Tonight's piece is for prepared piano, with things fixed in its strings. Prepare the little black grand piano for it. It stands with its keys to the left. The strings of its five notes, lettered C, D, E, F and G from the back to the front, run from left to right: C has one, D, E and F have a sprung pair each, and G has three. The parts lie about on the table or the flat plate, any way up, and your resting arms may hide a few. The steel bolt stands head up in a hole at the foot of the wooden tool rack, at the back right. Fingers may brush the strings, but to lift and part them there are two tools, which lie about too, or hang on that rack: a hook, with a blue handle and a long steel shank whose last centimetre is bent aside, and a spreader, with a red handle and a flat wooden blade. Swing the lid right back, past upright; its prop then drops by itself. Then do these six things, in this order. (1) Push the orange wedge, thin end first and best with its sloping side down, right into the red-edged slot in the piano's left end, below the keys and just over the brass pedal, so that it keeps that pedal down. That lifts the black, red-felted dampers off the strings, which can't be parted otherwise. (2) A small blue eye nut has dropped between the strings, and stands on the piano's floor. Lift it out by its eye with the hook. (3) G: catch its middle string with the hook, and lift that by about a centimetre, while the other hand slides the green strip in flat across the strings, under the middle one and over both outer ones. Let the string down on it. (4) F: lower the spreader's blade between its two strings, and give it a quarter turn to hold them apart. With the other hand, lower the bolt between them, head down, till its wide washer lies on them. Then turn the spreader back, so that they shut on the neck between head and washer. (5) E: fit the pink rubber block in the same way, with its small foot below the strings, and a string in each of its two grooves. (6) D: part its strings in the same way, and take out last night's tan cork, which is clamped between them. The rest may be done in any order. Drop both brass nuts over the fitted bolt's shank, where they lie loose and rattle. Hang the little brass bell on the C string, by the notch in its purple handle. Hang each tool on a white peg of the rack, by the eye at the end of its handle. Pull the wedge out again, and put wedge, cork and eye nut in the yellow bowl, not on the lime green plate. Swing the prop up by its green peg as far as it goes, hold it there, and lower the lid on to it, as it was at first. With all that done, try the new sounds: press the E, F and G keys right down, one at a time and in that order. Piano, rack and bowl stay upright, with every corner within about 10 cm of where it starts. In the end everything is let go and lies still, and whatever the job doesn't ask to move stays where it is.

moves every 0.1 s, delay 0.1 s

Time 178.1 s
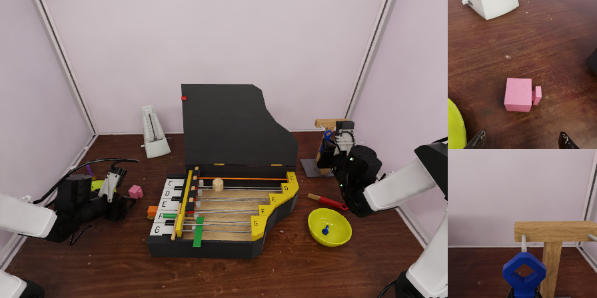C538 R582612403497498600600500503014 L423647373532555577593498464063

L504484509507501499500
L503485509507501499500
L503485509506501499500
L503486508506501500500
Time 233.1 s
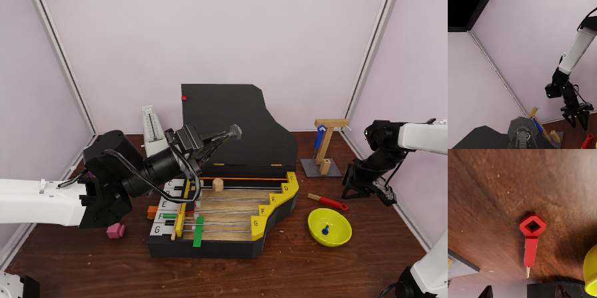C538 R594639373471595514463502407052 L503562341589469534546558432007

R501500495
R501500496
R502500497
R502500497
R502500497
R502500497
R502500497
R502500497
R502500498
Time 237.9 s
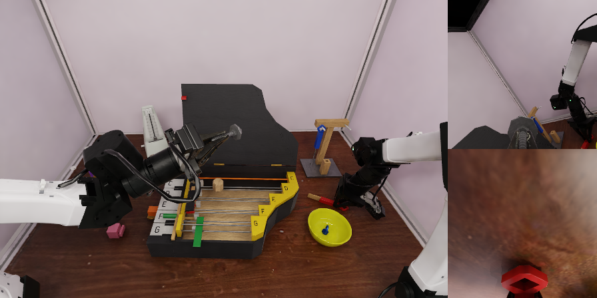C538 R591654373472595512461500408014 L503562341589469534546558432007

R500500499500500500487
R500493499
R500485499
R501471500501499501490
R502456502503498501490
R503454505504497501490
R505451509510491501490
R506456508513485502490
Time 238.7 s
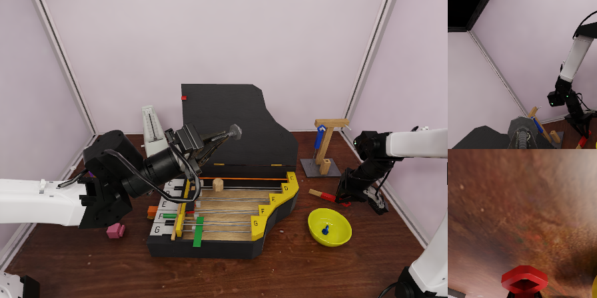C538 R591645374472595513463501407014 L503562341589469534546558432007

R503461507515480503490
R500461510518477504490
R494462513520475504490
R489463514522474504490
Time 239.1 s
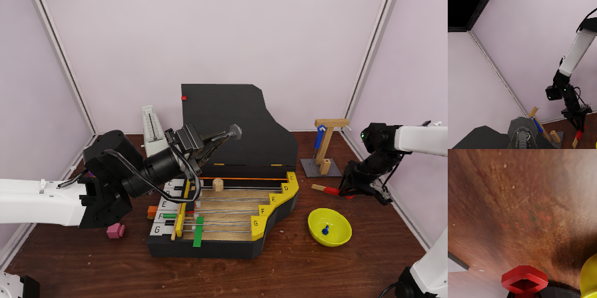C538 R591639374467593517482512402014 L503562341589469534546558432007

R487463514523474504490
R486463514524474503490
R485463514524474503490
R485464515525474503490
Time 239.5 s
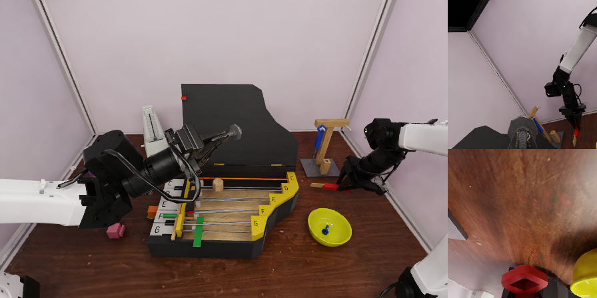C538 R588635375462590521501523403014 L503562341589469534546558432007

R483464515526474503490
R481463514527474503490
R479463513528474503490
R478463512528474503490
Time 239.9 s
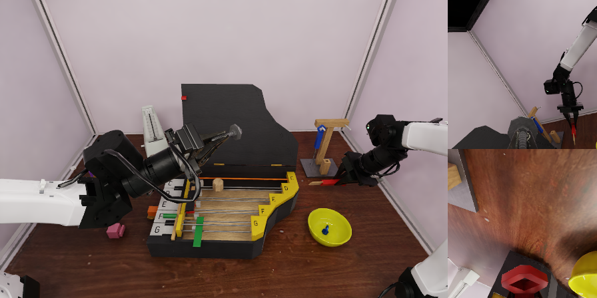C538 R585630377455585527520539410014 L503562341589469534546558432007

R477465509528474503490
R477468507527474503490
R476469505527474503490
R475468505527474503490
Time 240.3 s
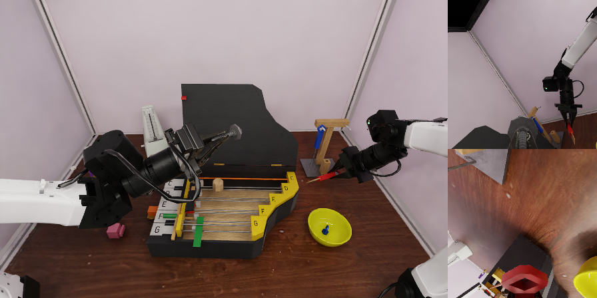C538 R579624378447579532538556426014 L503562341589469534546558432007

R474467504528474502490
R474466502529475502490
R474466501529475502490
R475466500530475503490
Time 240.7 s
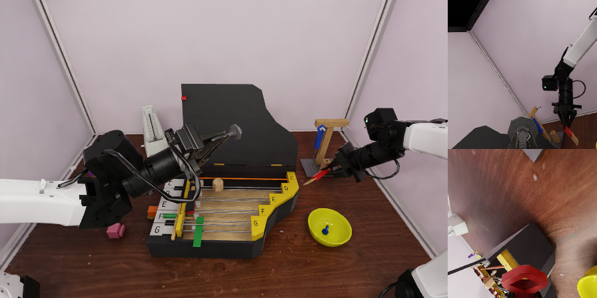C538 R574621377441573534550566444014 L503562341589469534546558432007

R475466500530475503490
R474467499530476503490
R473466498531476503490
R473465497531476503490
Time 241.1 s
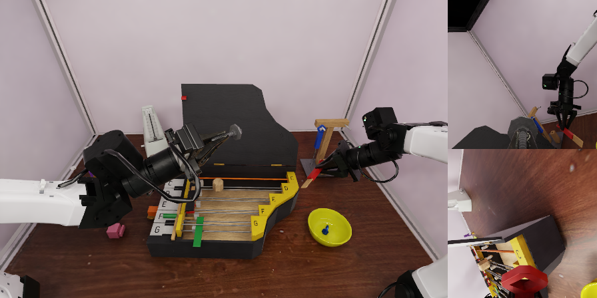C538 R567616375433565535559576471014 L503562341589469534546558432007

R474464496532476503490
R474465495532476503490
R474465493532477504490
R473466492533477504490
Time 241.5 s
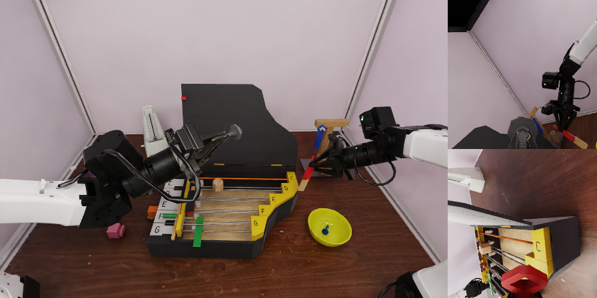C538 R562613373427559534561579495014 L503562341589469534546558432007

R474465492533477504490 L501505501498499502495
R474465491534477504490 L501508502495498505494
R474465490534478504490 L503517503489496509494
R474466488534478505490 L505524505484495513495
